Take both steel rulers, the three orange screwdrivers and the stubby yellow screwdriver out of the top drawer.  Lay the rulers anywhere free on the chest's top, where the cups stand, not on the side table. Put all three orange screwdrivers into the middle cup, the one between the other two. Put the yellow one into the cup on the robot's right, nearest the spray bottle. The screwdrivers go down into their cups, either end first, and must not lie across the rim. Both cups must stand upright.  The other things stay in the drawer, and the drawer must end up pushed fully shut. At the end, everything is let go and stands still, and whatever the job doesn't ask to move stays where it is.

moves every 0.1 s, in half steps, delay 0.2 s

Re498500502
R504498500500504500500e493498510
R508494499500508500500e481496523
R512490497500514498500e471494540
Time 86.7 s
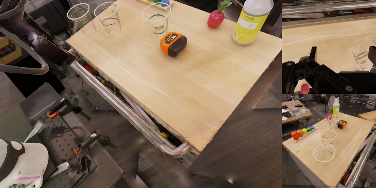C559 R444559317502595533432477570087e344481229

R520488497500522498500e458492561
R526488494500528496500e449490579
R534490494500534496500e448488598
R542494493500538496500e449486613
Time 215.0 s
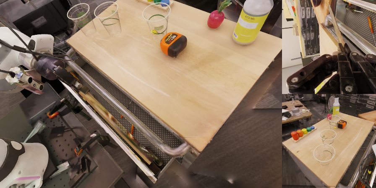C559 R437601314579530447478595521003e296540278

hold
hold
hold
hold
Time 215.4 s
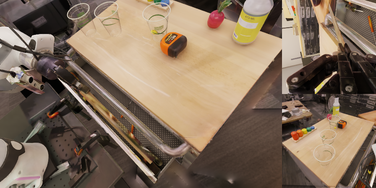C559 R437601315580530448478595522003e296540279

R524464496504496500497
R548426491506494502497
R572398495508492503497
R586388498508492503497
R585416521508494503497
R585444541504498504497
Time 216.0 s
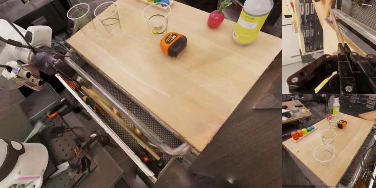C559 R444592315581533451476594524003e297539281

R580466555
R577476569502502502497
R577482577
R573482579502500500497
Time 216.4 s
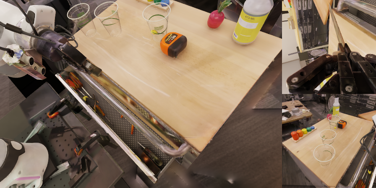C559 R457584319581537454473592527003e301537295

R573490579502500500497
R573498579502500502497e566498598
R567502574e564496586
R551528571507500508497
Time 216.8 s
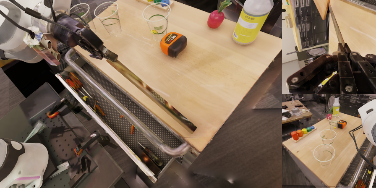C559 R467583328580539454472592529003e308536310

R534554568515500515497
R510582559519498521497
R489602553524498525497
R479596541521498523497
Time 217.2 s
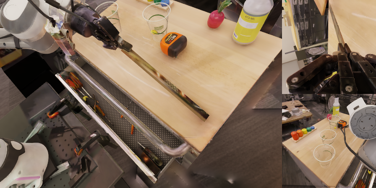C559 R476585336579541455470591530003e317535321

R470596536521500521496
R470594532521502521495
R470592530521502519494
R474578528519504517493e517480511
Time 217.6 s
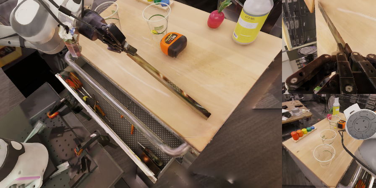C559 R476594339577548458465587534006e321532324

R475572524519504515492e517482511
R477564523517504513492
R477562521515504513491
R479560519515504513490
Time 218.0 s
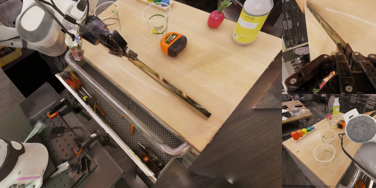C559 R475600340576552460462585537009e322532325

R479558519515504513490
R479558519515504513490
R477558520515504513490
R477552520513504513490
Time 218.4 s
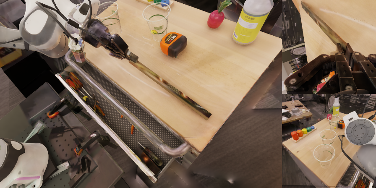C559 R475604341575553461461584538010e323532326

R477546518513504511490
R479540517513504511490
R479538517513504511490
R479538517513504511490
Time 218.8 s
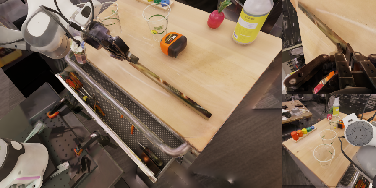C559 R475606341575554461460583538011e324532326

R479538517513504511490
R479532517511504509490
R483522513508504507490
R489512509506502504490
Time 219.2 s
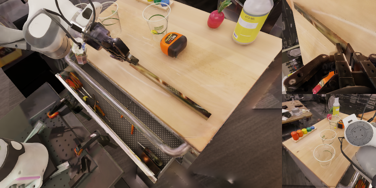C559 R474608342573556462458582540012e324531327

R492506505
hold
hold
R502498496
